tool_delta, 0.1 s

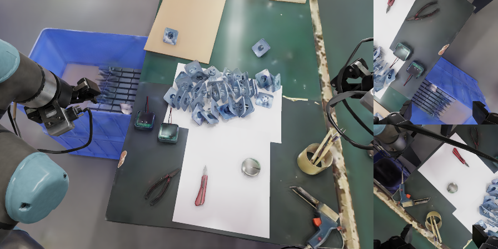R 306 425 219, 3 100 3, -59 -1 81, 87. L -267 554 323, 1 95 31, -89 15 -44, 88. Camera 902, 0 89 45, 100 0 0

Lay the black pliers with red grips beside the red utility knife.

R500500500500500500501 L484509487500498497500
